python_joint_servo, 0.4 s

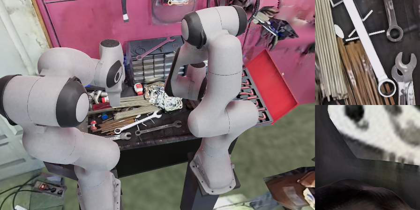R joints -1 23 4 -160 30 181 -78, 332 -274 12, -3 1 -100, 100 9 -3, 69. L joints -29 -24 3 -162 2 135 117, 302 98 228, -5 4 -100, -98 18 6, 51. Camera -516 121 1202, 59 -15 -79, -25 -97 0
right.servo_j([-0.019, 0.400, 0.064, -2.796, 0.521, 3.168, -1.360])
right.gripper.move(0.069)
left.servo_j([-0.512, -0.417, 0.048, -2.835, 0.041, 2.352, 2.042])
left.gripper.move(0.051)

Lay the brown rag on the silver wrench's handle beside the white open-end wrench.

right.servo_j([0.013, 0.365, 0.039, -2.810, 0.519, 3.144, -1.351])
right.gripper.move(0.065)
left.gripper.move(0.052)
